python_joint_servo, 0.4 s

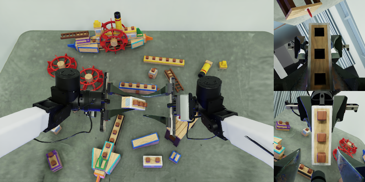R joints 19 89 44 26 -64 -45, 305 -37 188, 10 98 -17, 90 -2 43, 53. L joints -23 89 51 15 62 -131, 298 9 214, 5 -98 -18, 90 -4 43, 31. Camera -7 -8 715, 57 0 -82, 1 -100 0
right.servo_j([0.336, 1.555, 0.767, 0.454, -1.112, -0.787])
right.gripper.move(0.053)
left.servo_j([-0.408, 1.559, 0.892, 0.256, 1.077, -2.282])
left.gripper.move(0.031)

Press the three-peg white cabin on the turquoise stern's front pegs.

right.servo_j([0.409, 1.608, 0.797, 0.529, -1.032, -0.730])
right.gripper.move(0.012)
left.gripper.move(0.000)
